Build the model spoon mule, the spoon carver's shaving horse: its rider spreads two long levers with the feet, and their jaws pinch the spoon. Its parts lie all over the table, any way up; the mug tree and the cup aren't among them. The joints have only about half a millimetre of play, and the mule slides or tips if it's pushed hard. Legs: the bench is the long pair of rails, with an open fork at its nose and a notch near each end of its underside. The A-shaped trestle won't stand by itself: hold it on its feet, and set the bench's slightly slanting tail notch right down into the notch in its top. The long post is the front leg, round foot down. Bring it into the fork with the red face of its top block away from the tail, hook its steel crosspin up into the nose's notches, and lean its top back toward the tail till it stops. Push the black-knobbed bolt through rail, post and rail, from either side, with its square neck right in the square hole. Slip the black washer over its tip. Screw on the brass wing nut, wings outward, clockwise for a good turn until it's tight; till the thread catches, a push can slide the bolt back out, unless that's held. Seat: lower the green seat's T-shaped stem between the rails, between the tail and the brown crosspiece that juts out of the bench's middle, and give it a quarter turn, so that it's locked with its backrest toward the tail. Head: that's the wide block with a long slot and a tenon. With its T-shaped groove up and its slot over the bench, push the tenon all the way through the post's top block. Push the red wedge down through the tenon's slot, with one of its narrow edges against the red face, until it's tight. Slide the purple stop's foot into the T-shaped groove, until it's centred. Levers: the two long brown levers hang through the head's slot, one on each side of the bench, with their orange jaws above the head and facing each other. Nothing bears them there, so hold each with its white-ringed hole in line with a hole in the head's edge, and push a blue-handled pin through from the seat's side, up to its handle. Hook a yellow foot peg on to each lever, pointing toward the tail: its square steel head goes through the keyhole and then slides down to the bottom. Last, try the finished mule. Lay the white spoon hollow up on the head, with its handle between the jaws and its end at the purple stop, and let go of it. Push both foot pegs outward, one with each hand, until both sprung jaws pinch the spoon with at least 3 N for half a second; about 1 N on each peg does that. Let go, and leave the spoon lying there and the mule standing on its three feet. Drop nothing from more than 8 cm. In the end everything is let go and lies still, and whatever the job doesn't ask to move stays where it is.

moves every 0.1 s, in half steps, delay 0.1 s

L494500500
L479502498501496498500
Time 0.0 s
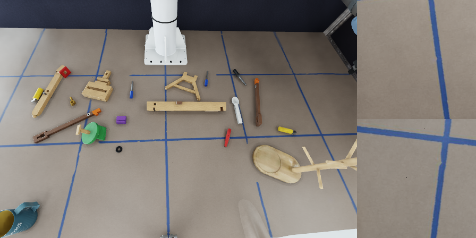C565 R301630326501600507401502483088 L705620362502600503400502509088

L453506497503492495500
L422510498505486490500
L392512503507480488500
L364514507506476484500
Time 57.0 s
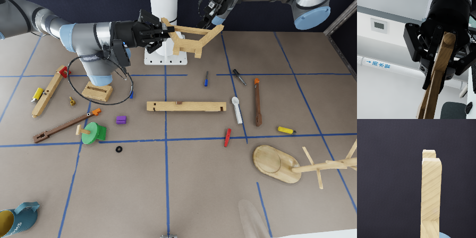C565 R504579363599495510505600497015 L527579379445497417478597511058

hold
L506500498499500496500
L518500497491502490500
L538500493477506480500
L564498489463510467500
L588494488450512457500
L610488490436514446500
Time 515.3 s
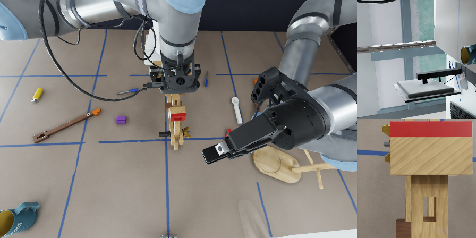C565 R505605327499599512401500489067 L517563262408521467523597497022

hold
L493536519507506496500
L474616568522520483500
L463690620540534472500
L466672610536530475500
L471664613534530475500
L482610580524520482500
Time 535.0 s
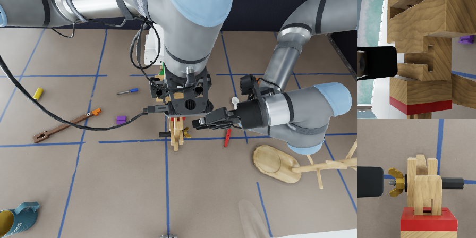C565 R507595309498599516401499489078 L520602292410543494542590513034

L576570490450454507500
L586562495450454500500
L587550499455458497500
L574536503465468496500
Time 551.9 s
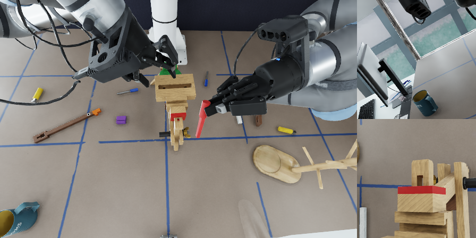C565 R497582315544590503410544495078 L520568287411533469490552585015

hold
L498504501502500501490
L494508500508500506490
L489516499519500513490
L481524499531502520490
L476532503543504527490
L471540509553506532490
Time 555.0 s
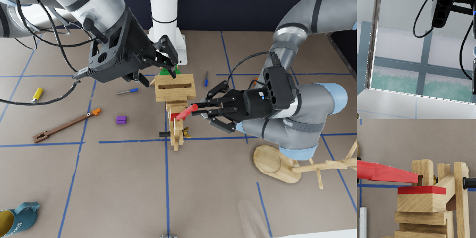C565 R497582315544590503410544495078 L515581294401513495493486599015

L499518502
L499518502
L499518502
L499516502
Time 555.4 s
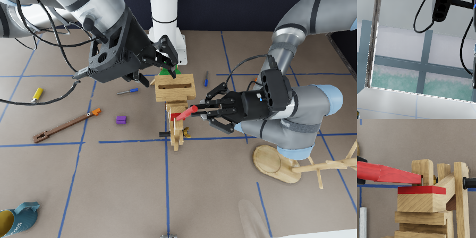C565 R497582315544590503410544495078 L515583294401513494493486599015

L499516502
L499512502
L499508502
hold
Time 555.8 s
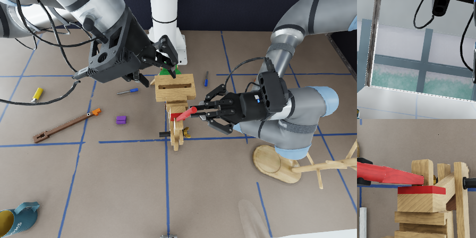C565 R497582315544590503410544495078 L515585295401513494493486599015

hold
L502500501
L504500501
L506500500
L509500502
L508502500
L508500500
L502498499502500491490
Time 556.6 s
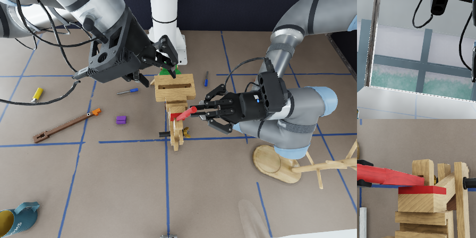C565 R497582315544590503410544495078 L515585295401513495493486599015

L497498497501500483490
L493496496503502476490
L490494495502502472490
L490496495504502470490
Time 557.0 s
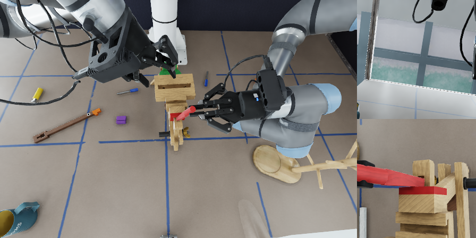C565 R497582315544590503410544495078 L514585295402518495492485599015

L490496495504502470490
L491496497502502472490
L493498496503502474490
L493498496501500477490
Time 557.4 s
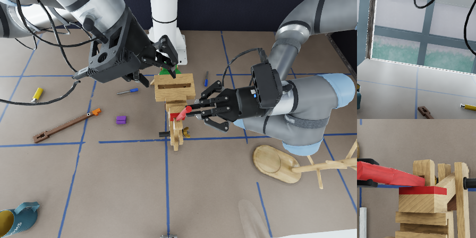C565 R497582315544590503410544495078 L512585295405530497492485599015

L497500497503500482490
L497500497501500483490
L499500496502500485490
L499500496502500485490
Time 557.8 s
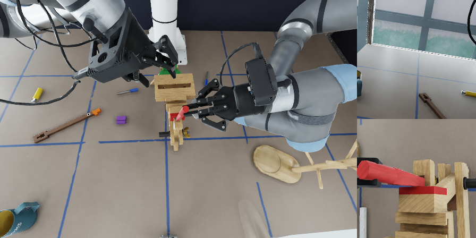C565 R497582315544590503410544495078 L510584295407537497491485598015

L499502496502500485490
L499502496502500487490
L499502496503500489490
L501502496503500489490
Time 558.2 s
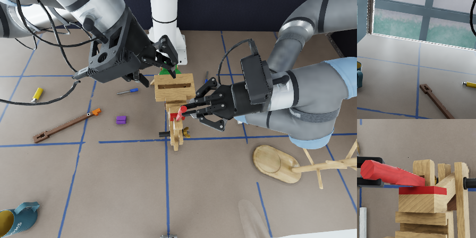C565 R497582315544590503410544495078 L509584295410543498491485598015

L501502498503500489490
L499502496502500487490
L499502498501500489490
L501504498502500491490
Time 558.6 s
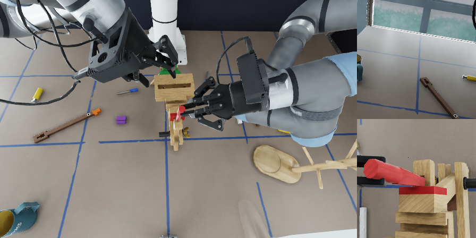C565 R497582315544590503410544495078 L508584294412547498490485598015

L503506497
L504508499
L506510498
L506510498
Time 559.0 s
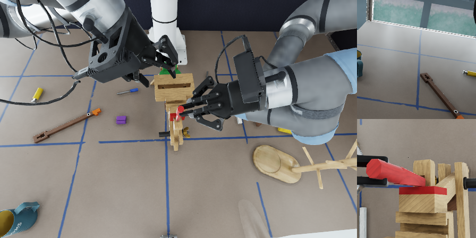C565 R497582315544590503410544495078 L508584294413549499490485598015

L506510498
L506510498
L506510498
L506510498
L506510498
L504508501
L504508501
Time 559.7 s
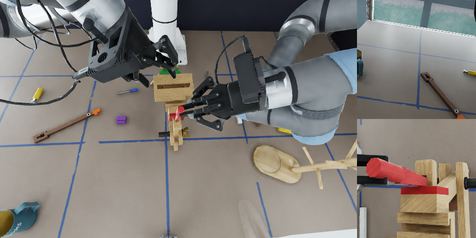C565 R497582315544590503410544495078 L508584294413549498490485598015

L504508501
L504508501
L504508501
L504508501
L504508501
L504508499
L502506499503498495490
L501504498502496493490
L499502496503494491490
L499502496503492491490
L499500496503492491490
L497500497504492493490
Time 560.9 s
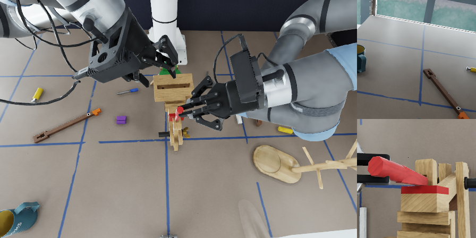C565 R497582315544590503410544495078 L508584294414552497488485598015

L497500497504494493490
L499500498503496495490
hold
hold
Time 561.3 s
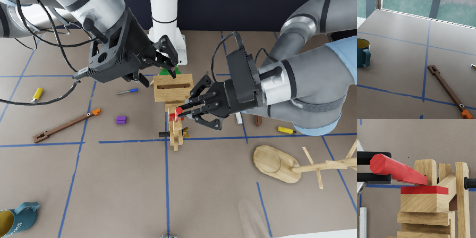C565 R497582315544590503410544495078 L507584294416554496485484597015

hold
hold
hold
hold
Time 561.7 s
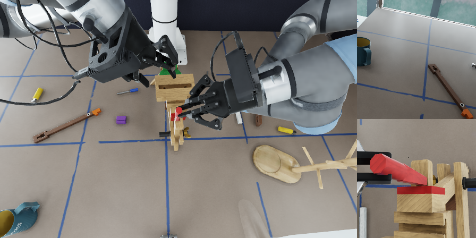C565 R497582315544590503410544495078 L507584294416555496484484597015

L502500499
L500498500
L500496500
L500494500
L500494500
L499494498
L501494498
L501496498
L501496498
L499496498
hold
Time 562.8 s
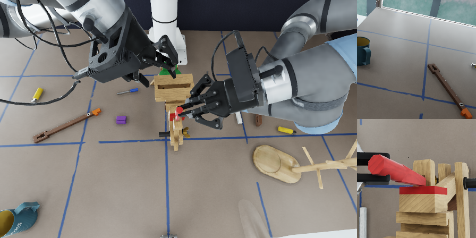C565 R497582315544590503410544495078 L507584294417555496484483597015

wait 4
L500500500
L502502501
hold
L502502501
L504504501
L504504501
L506504500
L506506500
L504504501
L504504499
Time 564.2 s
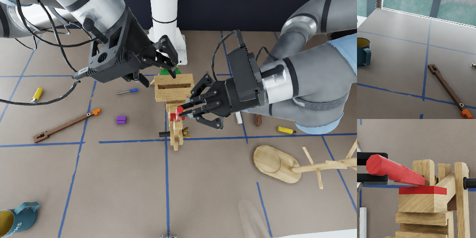C565 R497582315544590503410544495078 L508584294416555496484484597015

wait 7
L499500502
L499502502
hold
hold
L499502502
L499504502
L499504502
L499504502
L499504502
L499504502
hold
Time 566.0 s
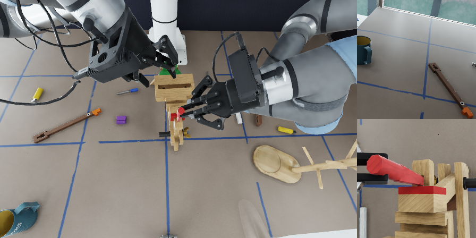C565 R497582315544590503410544495078 L508585294417555495484484597015

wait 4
L500506500
L501510502500498500490
L501518502499498502490
L499520504
L499520504497498503490
